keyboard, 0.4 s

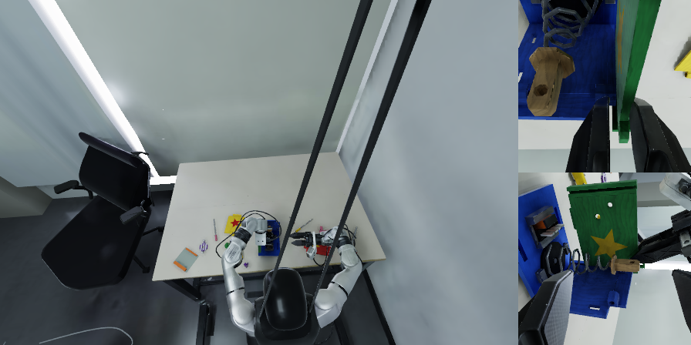R 140 954 393, -96 26 9, -25 -96 11, 59. L -10 962 468, 2 90 44, -100 1 2, 11. Camera 1094, -1 76 65, 100 2 0

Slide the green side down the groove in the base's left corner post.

R> x1 L> f1 x11
